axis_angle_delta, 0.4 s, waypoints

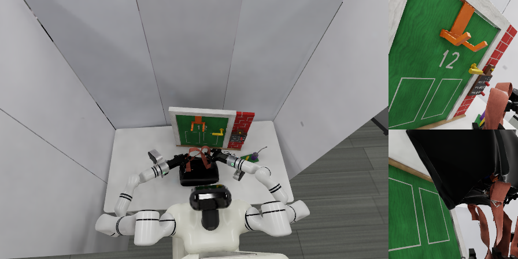R 382 -37 259, 55 75 -37, -73 64 22, 28. L 366 85 254, 47 -83 -31, -70 -56 44, 26. Camera -85 50 1371, 49 -1 -87, -6 -100 -2

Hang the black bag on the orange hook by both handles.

right position: 0.1 0.0 -0.1; rotation: 0.42 0.79 -0.44 0.8; gripper: 2.7
left position: 0.1 0.0 -0.1; rotation: -0.23 0.63 0.74 0.7; gripper: 2.6
